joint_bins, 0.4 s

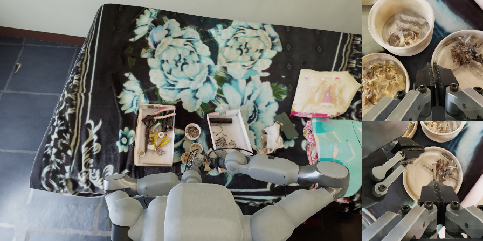R joints 14 32 -84 124 93 -38 29, 326 -98 73, 20 26 -94, 75 -66 -3, 3. L joints 37 -65 50 -112 -81 21 -75, 345 -44 18, 51 -15 -85, -27 -96 1, 3. Camera 43 43 1329, 39 2 -92, 6 -100 0

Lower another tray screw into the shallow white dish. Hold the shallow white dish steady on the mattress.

146 134 95 126 100 147 106 0 128 128 128 128 128 128 128 0
